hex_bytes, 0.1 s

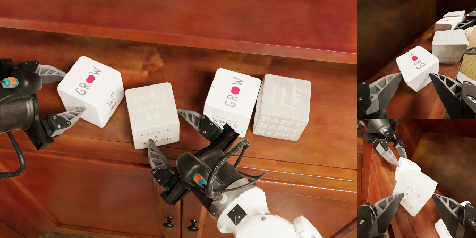R -17 642 316, -58 22 79, 66 -44 61, 69. L -174 626 371, 62 59 52, 49 22 -84, 65. Camera 681, 0 88 47, 100 0 0

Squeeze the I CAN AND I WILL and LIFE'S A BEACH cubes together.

80E7FD82878D79E81331980C8128128348647D33F6
